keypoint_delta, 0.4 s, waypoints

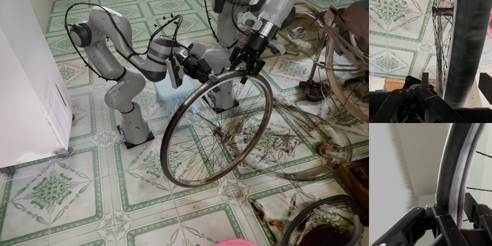R 77 559 792, 49 0 -87, 13 99 7, 34. L 161 572 853, -50 81 -31, 52 -1 -85, 70. Camera 1160, -4 68 73, 100 6 0

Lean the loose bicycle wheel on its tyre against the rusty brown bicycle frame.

R501501500503533502494466497 L498500498475502547538503443
